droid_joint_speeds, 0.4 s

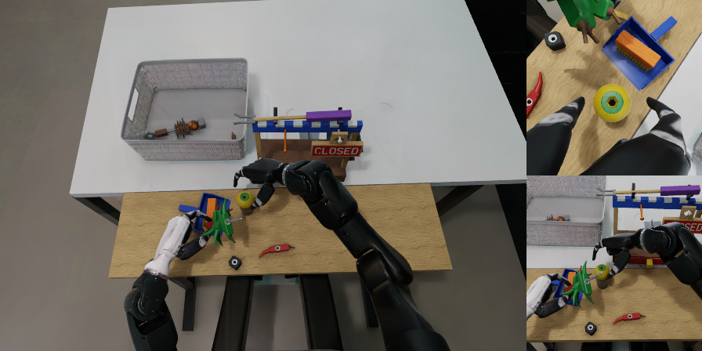R joints -55 -8 29 22 -33 7 52, 486 54 91, -28 47 -84, 83 56 3, 65, tips 2 76 170, 3 155 186, -10 96 122, -27 101 119, -48 106 117. L joints -7 0 16 -24 38 8 -44, 412 134 94, 32 -81 -49, 93 17 33, 15, tips -4 107 162, -3 144 171, 7 109 114, 24 112 115, 42 111 114. Camera 146 -12 862, 45 2 -89, -4 -100 -4

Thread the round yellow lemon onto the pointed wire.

[0.04, 0.02, 0.02, 0.07, -0.02, -0.07, -0.08, 0.24, 0.000, 0.000, 0.000, 0.000, 0.000, 0.000, 0.000, 0.000, 0.000, 0.000, 0.000, 0.000, 0.000, 0.000, 0.000, 0.00, 0.00, 0.00, 0.00, 0.00, 0.00, 0.00, 1.00, 0.000, 0.000, 0.000, 0.000, 0.000, 0.000, 0.000, 0.000, 0.000, 0.000, 0.000, 0.000, 0.000, 0.000, 0.000]
